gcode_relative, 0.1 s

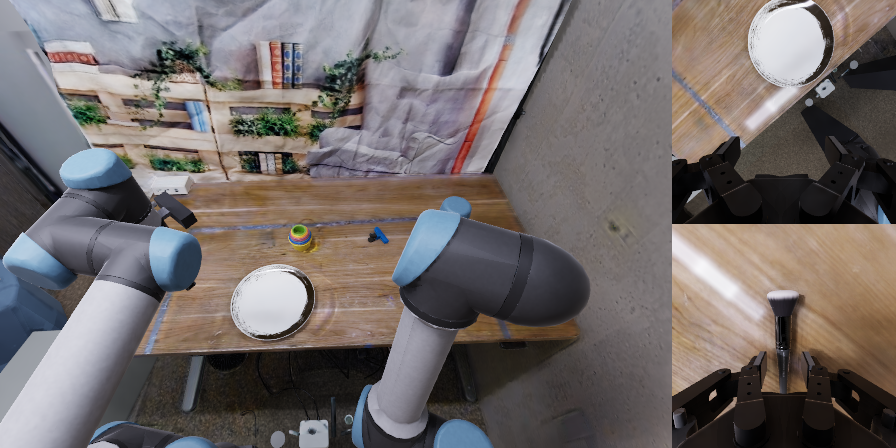R 516 -359 39, 0 0 -100, 63 -78 0, 36. L 333 300 361, 3 -3 -100, -67 -74 0, 85. Camera -59 -22 940, 66 -2 -75, -5 -100 -1

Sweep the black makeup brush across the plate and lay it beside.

T1 G91 G1 X0.1 Y0.1 Z-0.8
T2 G91 G1 X0.0 Y3.6 Z2.6
